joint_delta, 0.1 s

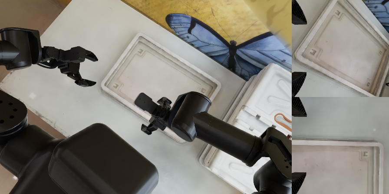R joints -72 -31 101 -122 -72 62 -12, 256 16 178, 2 32 -95, 100 0 1, 105. L joints -59 97 -105 -121 42 7 -16, 276 314 188, 31 -49 -82, -85 -52 -1, 93. Camera 147 -29 1157, 16 10 -98, 55 -83 0

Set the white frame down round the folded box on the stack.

R517512510520526474510499 L549516535525514457497510
